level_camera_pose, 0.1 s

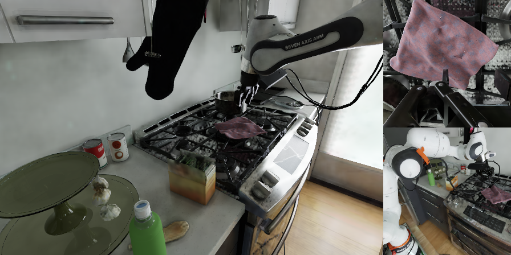R 213 292 803, -5 95 30, -73 17 -66, 61. Camera 504, -2 44 90, 100 3 0
R553573451495595530427517434061

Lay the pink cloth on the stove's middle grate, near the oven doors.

done
